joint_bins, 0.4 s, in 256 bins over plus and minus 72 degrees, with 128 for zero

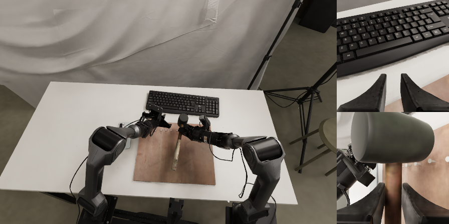R joints 26 110 -43 -59 -44 104, 352 -42 105, 43 77 -47, -2 -51 -86, 19. L joints -22 118 -59 1 -19 -4, 456 66 74, 73 -35 -58, -44 -90 0, 16. Camera -104 15 946, 56 2 -83, 5 -100 1

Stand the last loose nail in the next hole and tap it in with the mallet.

128 128 128 128 128 128 0 128 128 128 128 128 128 41
